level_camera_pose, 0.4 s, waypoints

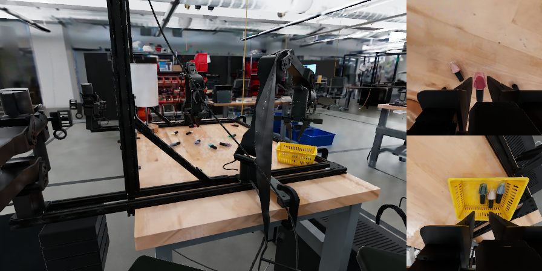R 370 249 834, -9 98 -18, 90 0 -43, 24. L -42 281 1214, -1 100 3, 58 3 -82, 25. Camera 351, 0 27 96, 100 0 0
R593562459491598482590500457024 L490570553499600503558503418025

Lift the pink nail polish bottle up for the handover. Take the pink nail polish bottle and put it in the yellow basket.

R586558465497600495591501459038 L498560550501597476533477409000
